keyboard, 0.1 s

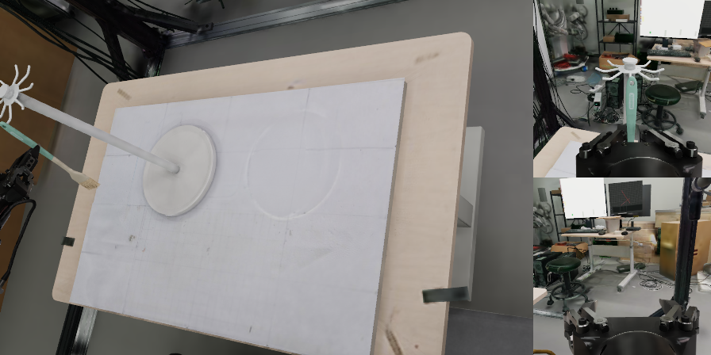R 155 730 240, -8 26 96, 100 1 8, 88. L -814 505 360, -4 42 91, 100 -2 5, 12. Camera 869, -53 78 33, 83 56 0

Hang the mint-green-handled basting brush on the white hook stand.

L> f2 w2 x12
